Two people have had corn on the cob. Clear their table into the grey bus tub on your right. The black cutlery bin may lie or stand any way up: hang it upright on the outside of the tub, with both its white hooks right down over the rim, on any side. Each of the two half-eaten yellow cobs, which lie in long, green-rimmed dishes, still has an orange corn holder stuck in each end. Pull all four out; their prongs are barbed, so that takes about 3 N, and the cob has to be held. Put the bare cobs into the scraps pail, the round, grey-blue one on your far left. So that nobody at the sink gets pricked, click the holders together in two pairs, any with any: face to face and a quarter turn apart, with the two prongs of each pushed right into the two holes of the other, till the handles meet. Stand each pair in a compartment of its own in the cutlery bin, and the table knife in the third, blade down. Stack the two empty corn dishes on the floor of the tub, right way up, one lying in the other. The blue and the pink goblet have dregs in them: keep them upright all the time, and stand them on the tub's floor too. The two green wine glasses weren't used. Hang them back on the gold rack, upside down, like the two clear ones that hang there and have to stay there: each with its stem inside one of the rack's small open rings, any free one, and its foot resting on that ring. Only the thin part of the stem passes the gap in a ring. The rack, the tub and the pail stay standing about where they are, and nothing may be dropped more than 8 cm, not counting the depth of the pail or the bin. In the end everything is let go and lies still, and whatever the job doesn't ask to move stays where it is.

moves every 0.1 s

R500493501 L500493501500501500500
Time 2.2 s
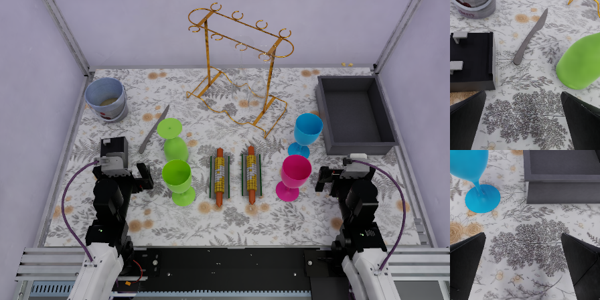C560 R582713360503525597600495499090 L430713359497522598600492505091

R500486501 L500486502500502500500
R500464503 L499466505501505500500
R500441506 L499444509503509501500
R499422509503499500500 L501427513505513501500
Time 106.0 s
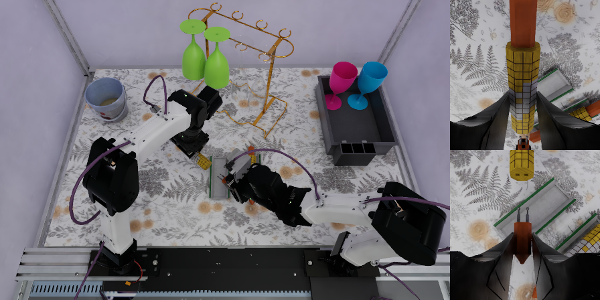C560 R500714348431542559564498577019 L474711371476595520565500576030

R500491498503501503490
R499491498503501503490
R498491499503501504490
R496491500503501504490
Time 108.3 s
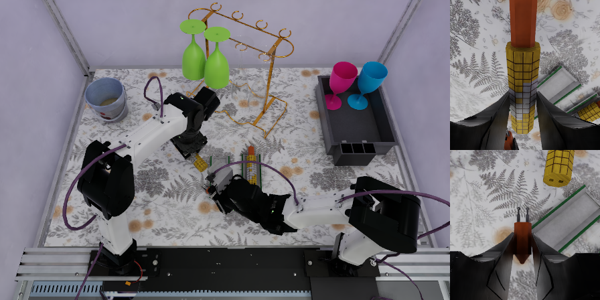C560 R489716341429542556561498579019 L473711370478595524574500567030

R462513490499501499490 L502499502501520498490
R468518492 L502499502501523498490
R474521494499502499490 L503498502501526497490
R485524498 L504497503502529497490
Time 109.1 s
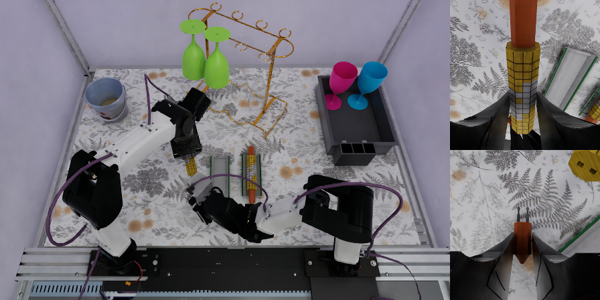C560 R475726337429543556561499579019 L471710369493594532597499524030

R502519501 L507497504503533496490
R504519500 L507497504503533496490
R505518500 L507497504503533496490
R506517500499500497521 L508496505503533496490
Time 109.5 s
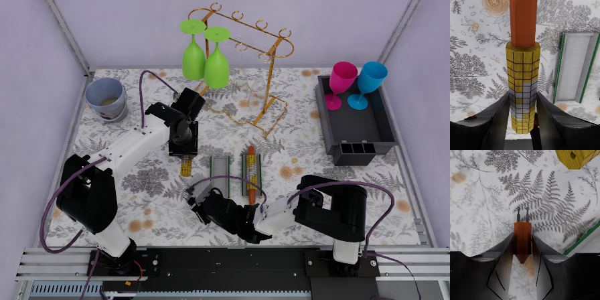C560 R474728337428541556561500579019 L471710368503594533600498496030

R507516499499500496521 L508496505503533495490
R507516499499500496520 L508497504503533495490
R508517499499500495500 L508497504503533495490
R508517499499500495500 L508496504504533495490
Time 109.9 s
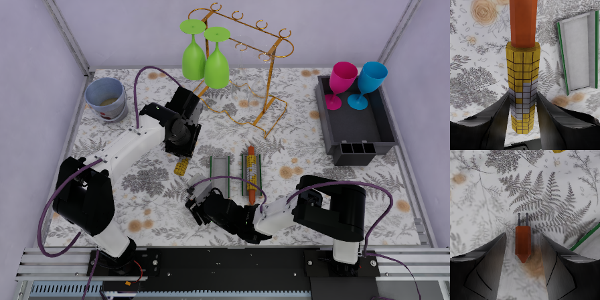C560 R474728337428541556561500579039 L470710368513594531595497469030

R508516499499500495500 L509496504504533495490
R506510499499500497500 L509496503503533494490
R503503500 L509495503503533494490
R502496500 L509495503503534494490
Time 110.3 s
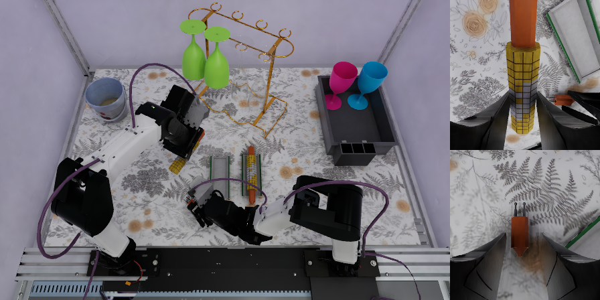C560 R476732337429543556561499579039 L469710368521594528585497447030

R501492499 L509495502503534494490
R502488498 L510495501503534494490
R503483498 L509494500502534494490
R504477498 L509494500501534494490
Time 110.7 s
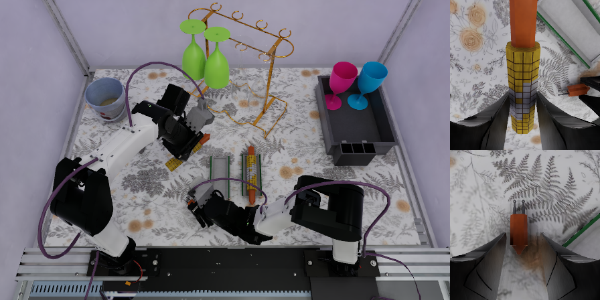C560 R477731336430545556561498579039 L469709367530593522564497423030

R505471498501500502500 L509494500501534494490
R509470500502500504510 L511493502501534494490
R513471502503499504510 L511496501500534494490
R519473506505498506507 L511498500499534494490
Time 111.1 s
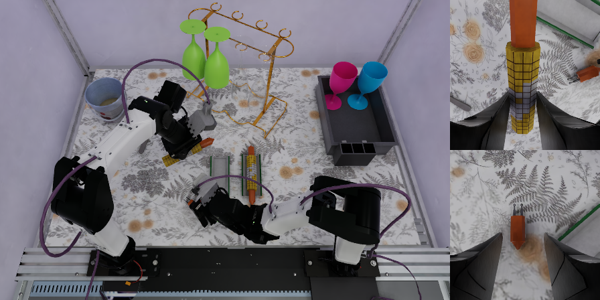C560 R479725336428542556561500579049 L468707368536592514539499408030

R520470509507497508500 L510499499498533494490
R522466515510496511500 L509499498498533494490
R521460517511495514500 L510498498498533494490
R519455517513493516500 L509498497498533494490
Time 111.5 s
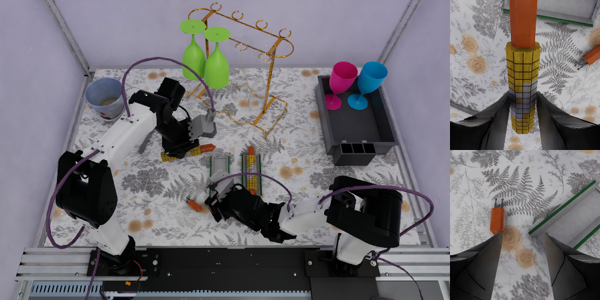C560 R489721340426535558561499579049 L468707368538592504512500401030

R517453515513492517500 L509498497498533494490
R515452514514492517500 L509499496497533493490
R514454512514492517500 L509499495497533493490
R512458509513492515500 L509499495496532493490
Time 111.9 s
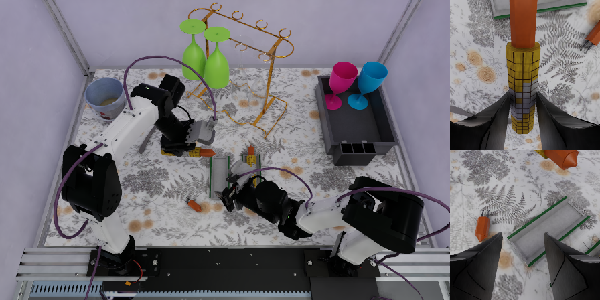C560 R496713346421520558560500580049 L467706368538592495482502402030

R510461507512492513500 L508499494496532493490
R505466504510493511500 L508499493496531493490
R502470502509493509500 L508499493496530494490
R495477502507494506500 L508500492495524494490
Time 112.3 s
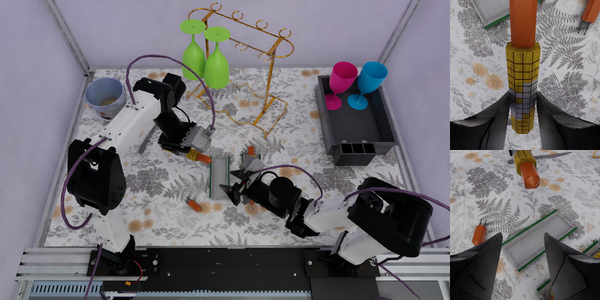C560 R499708348418511556557501582049 L467706368536592486456503410030

R491481503506495505500 L508500493494519494490
R481483510505497504500 L508501493494512494490
R474483516505497504500 L508501494494507495490
R473483517505498503500 L508501494494504495490
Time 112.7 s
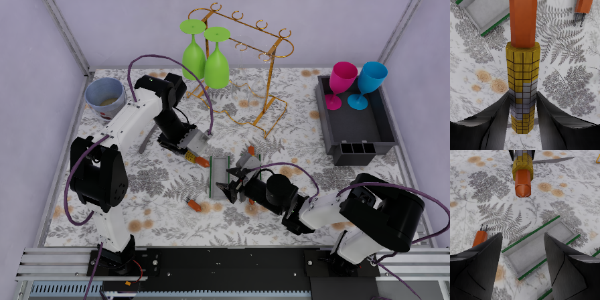C560 R495707350417510555555501583049 L467706368534592482445504417030

R475481516506498504500 L508501495494502495490
R479481514506498504500 L508501495493501495490
R480482513505498504500 L508501496494500495490
R482483512505498503500 L506501496495500496490
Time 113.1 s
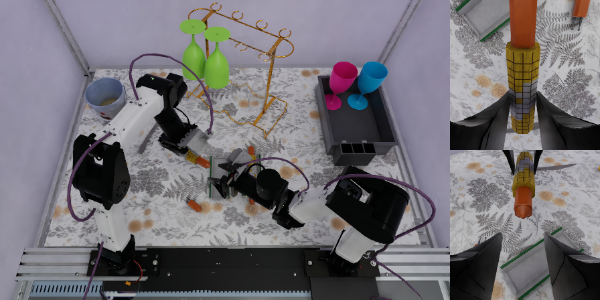C560 R490707353417508555555501583049 L468706367536591477444502417030

R485483510505499503500 L504499497497500497490
R487484509505499503500 L502498498
R487485509504499503500
R486485509504498503500
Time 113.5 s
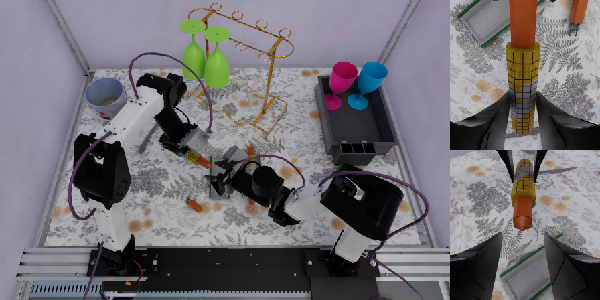C560 R487706355417507555555500583049 L469706367538589476444502417030

R485484509504498503500
R488485507504498503500
R492486506504498502500
R494487504504499502500
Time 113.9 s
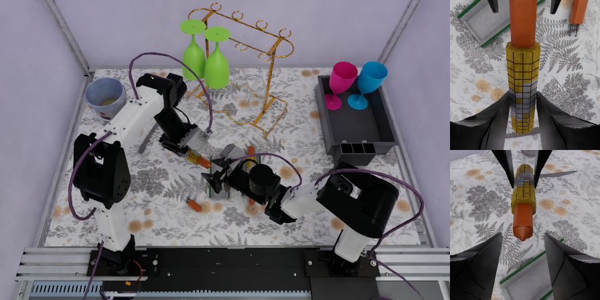C560 R485706356417507555555500583049 L469706367538589476444502417030

R494487504504499502500
R494487504504499502500
R494486504504498502500
R495488503503498502500
R497492503
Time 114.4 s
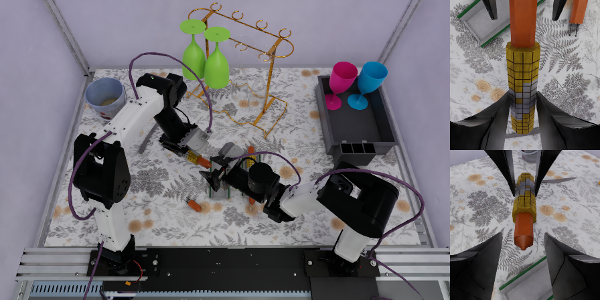C560 R484703357416504554554499584049 L469706367538589476444502417030

R499496502
R500498501
hold
hold
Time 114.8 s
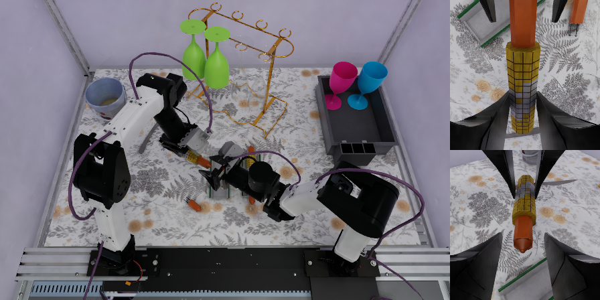C560 R484703357416504554554499584049 L469706367538589476444502417030

hold
R500498500500501500484
R499497499500501499484
R498496499500502499488
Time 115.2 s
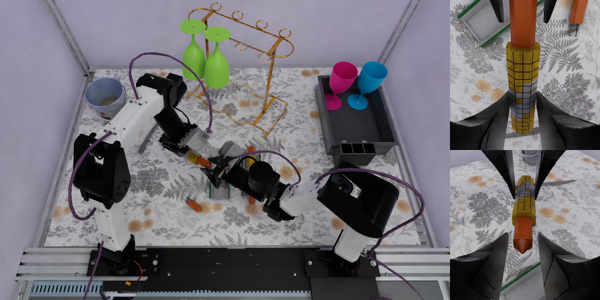C560 R484703357416503554554499584034 L469706367538589476444502417030

R497496498
R499497498
R500499498
R500499497
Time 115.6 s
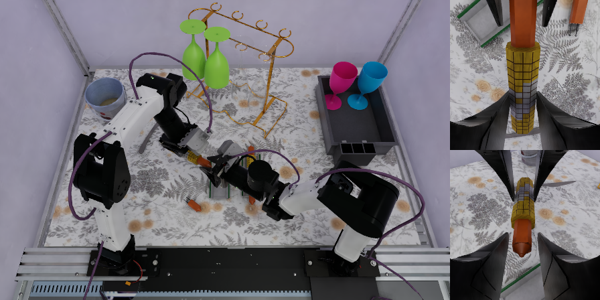C560 R483702358416504554554499584034 L469706367538589476444502417030

R500498497
R500498497
R500498497
R500497498
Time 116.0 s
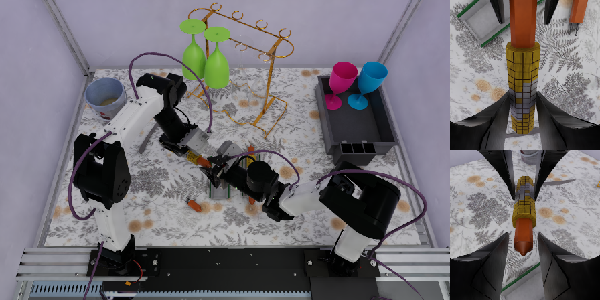C560 R483702357416504555555498584034 L469706367538589476444501417030

hold
hold
hold
hold
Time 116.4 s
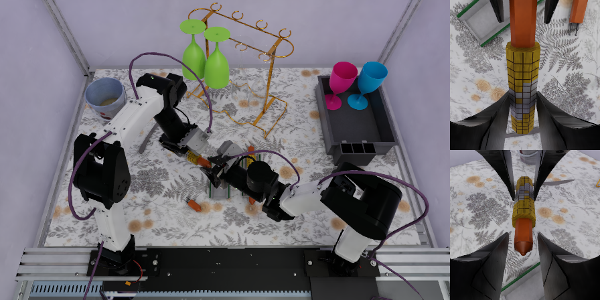C560 R483702357417505555555498583034 L469706367538589476444501417030

hold
hold
R500500500500500500466
R500500500500500500466
R500500500500500500479
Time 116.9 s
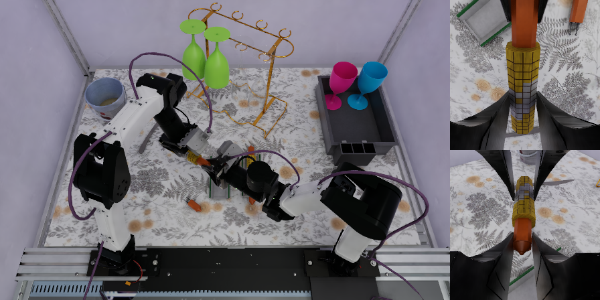C560 R483702357417505555555498583020 L469706367538589476444501417030

R500500500500499500481
R500500500500499500480
R500500500500499500480
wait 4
R501499499 L499501502501499501490
R502499497 L497501503
R505498494 L493503506502499503490
R509497492 L489504509503499505490
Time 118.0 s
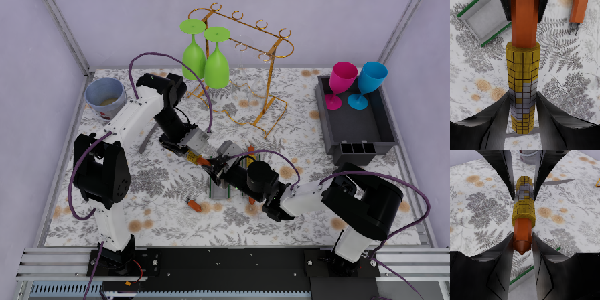C560 R484701357417505555555498583020 L469706367538589476444502417030

R513497491 L488504510504499506490
R517497489 L485505512505499507490
R517496488 L486505511504499506490
R514496489 L491503508503499504490
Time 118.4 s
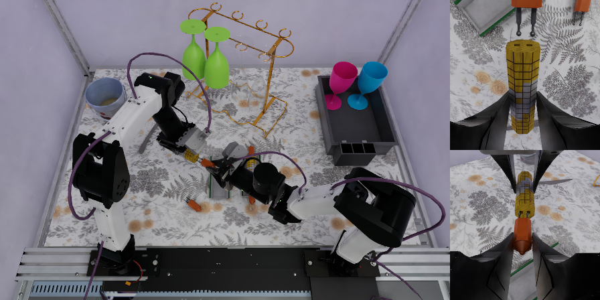C560 R487699355417504555555498583020 L466706369535591479444502417030

R512500491 L495503503501500503490
R511507492 L498502501
R511511492 L498502500
R512511491498500498490 L498502500
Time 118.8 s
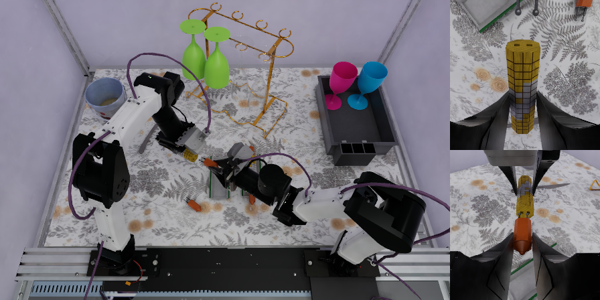C560 R489696353417502555555498583020 L465707370534592480445502417030

R510511493498500498490
R509511493498500498490
R508511494498500498490
R508513494497500497490
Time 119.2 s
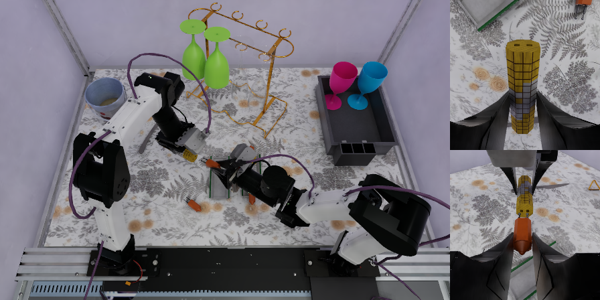C560 R491696353417501555555498583020 L465707370533592480444501417030

R507513495497500497490
R505513495498500497490
R505514496497500497490
R505515496497500497490
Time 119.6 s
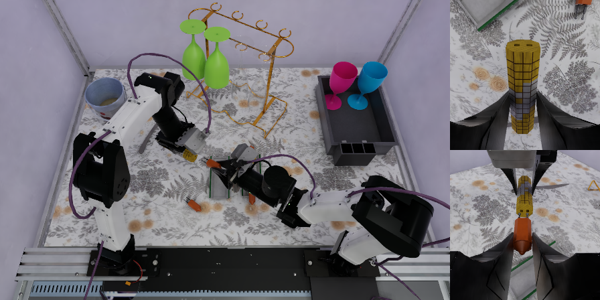C560 R491695352417501555555498583020 L465707370533592480444501417030

R505515496497500497490
R504513497498500498490
R502508498
R500503499
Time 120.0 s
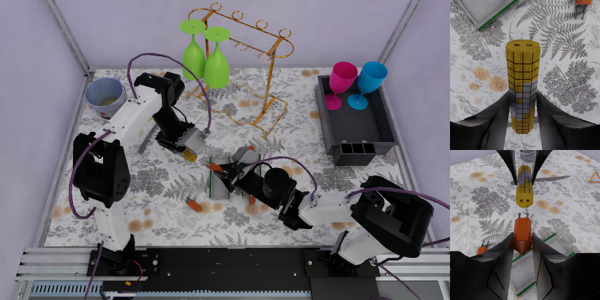C560 R493699351417504555555498583020 L465707370533592480444501417030

hold
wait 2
R503500497 L496495500500499500490
R506500495 L491491501501498499490
R517498492498501502490 L483483505502494497490
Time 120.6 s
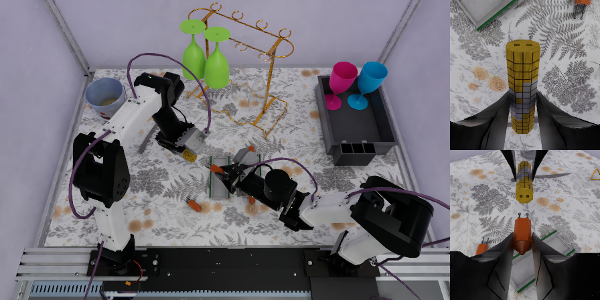C560 R494701350417506555555498583020 L464707370533592479445501416030

R525491492498501504490 L475476511504489494490
R533480500494502510490 L473471517507484490490
R537477510490502513490 L476468519510481487490
R529486513490502510490 L488470513510486488490
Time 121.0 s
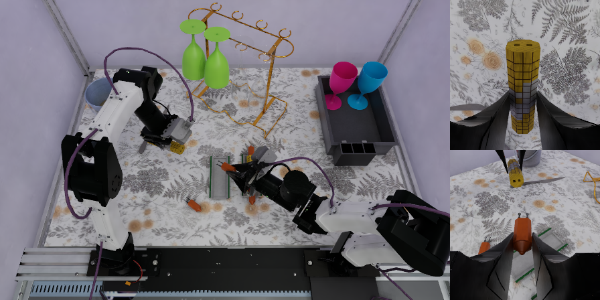C560 R504694351418499557557506582020 L454704374539591487459504409030

R528492513486500510490 L493470515511486487490
R526495511484498511490 L494472516511484487490
R524496510485498510490 L494477516510485487490
R528490513484499513490 L489477519511483487490
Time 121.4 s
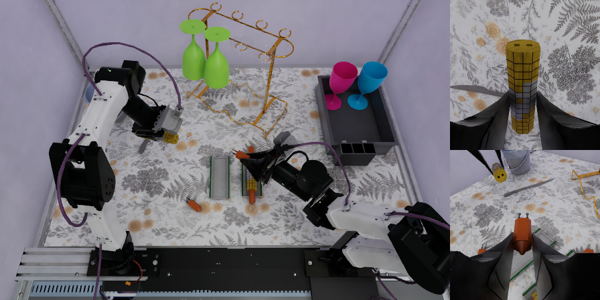C560 R512690357420496561559521578020 L450699378547588499473513405030

R527488511483498514490 L488476519511482486490
R524491509485497512490 L492478517510484487490
R527488512484499513490 L491477518511483487490
R526485512484497515490 L490476520512482486490
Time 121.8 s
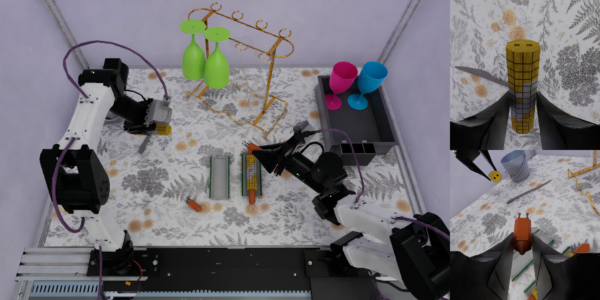C560 R521687362422495562556539573020 L444696381553584511490519402030

R523484511486497513490 L492478518511485487490
R526478515486498515490 L488475521512482486490
R524473515487497517490 L487474524513481486490
R518477512490498513490 L492477519512485488490
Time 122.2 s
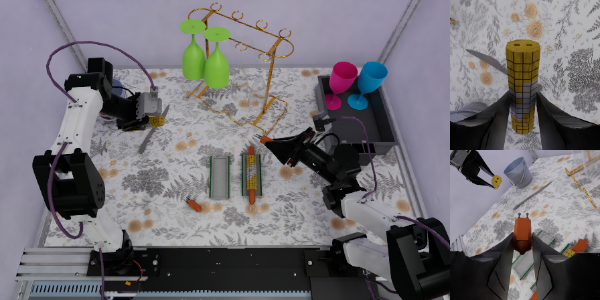C560 R530684367424493565551556566020 L439694385556579525509525404030

R515482511491498511490 L489475522514483487490
R508484506494497508490 L488473524515482486490
R506485506496498506490 L483471528516478484490
R506486506499500504490 L479469532517477484490
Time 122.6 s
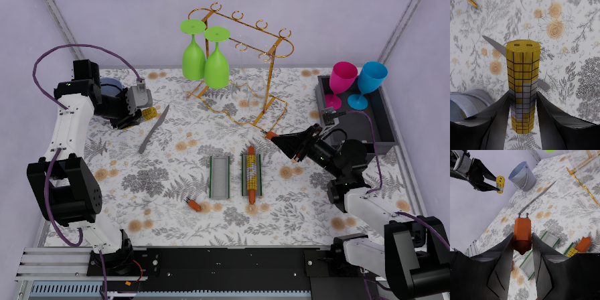C560 R533682368424493564546564561020 L433693390556572541530529409030

R503488505 L479467533518476484490
R503489505 L479467534519477484490
R503489506 L479466533519477484490
R503489506 L477464534520476485490
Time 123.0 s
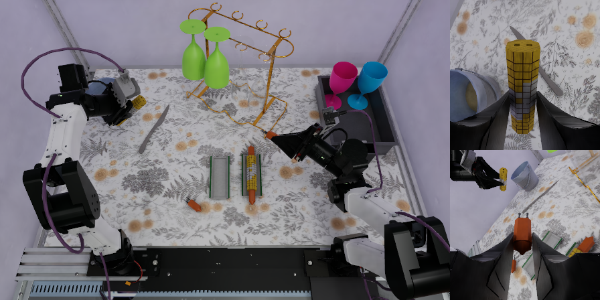C560 R533681368423492564544565562020 L426691396551562560555530422030

R503491505 L476463534521476485490
R502495504 L475462534521476486490
R501499502 L473461535521475487490
L470461535521474488490
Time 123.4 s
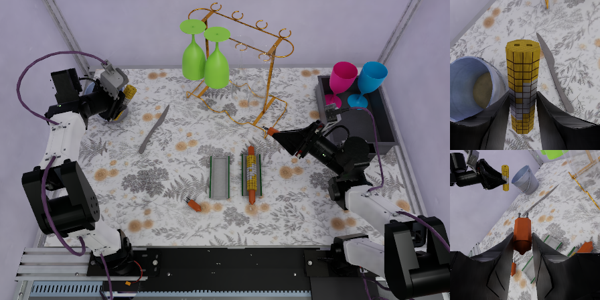C560 R533679369424491564544565562020 L420690403543550575575527439030

L468461534522473489490
L466462533522473489490
L465462532522472489490
L464463533521472489490
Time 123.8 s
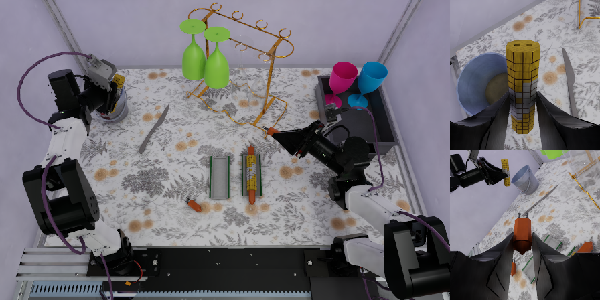C560 R533679370424491564544565562020 L413687410527539588589523462030

L463466532521472489490
L462471532520472489490
L462476530519471488490
L462475529519471488490
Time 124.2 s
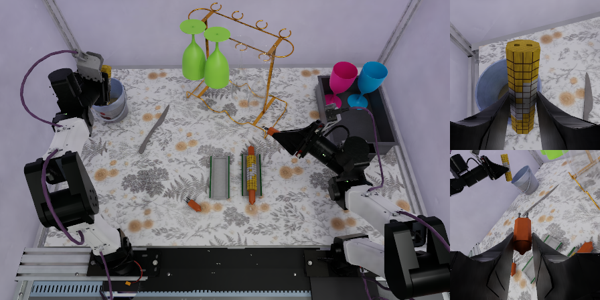C560 R533679370424491564544565562020 L404686417507529595598516487030

L463474528520471488490
L463472528521471489490
L468475525520475491490
L473477523520478493490
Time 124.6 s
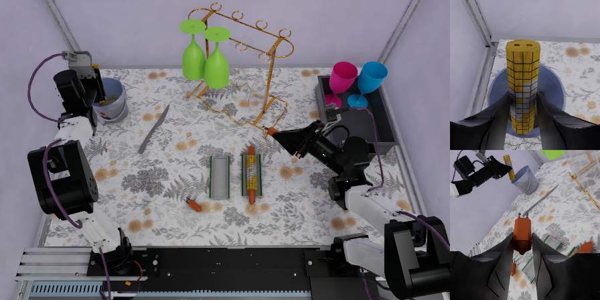C560 R533679370424491564544565562020 L395691423486526596599506513030

L481483518519484496490
L487489514519489499490
L492497510517493501490
L495506506515496501490
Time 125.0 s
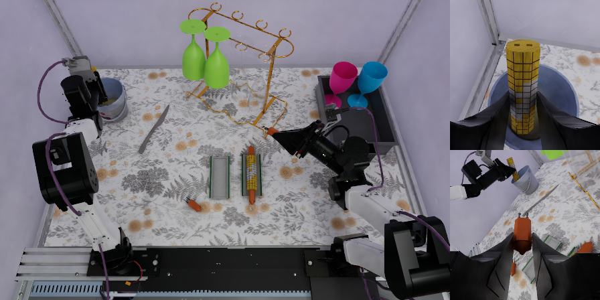C560 R533679370424491564544565562020 L392698425478522595597502522030

L496503506514497502490
L497495506515498502490
L497483507515498503490
L497478506515498502490
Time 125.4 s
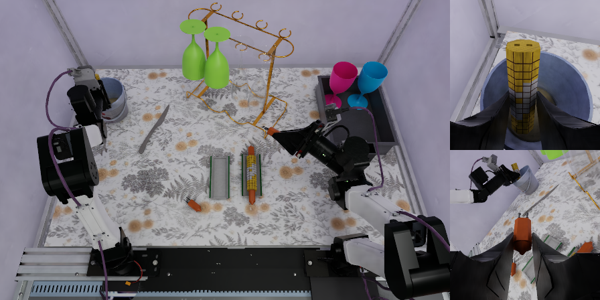C560 R533679370424491564544565562020 L391705426477520595597502523030

L498478505513498502516
L498479504512498502516
L498479503511498501515
L498481502510498501500
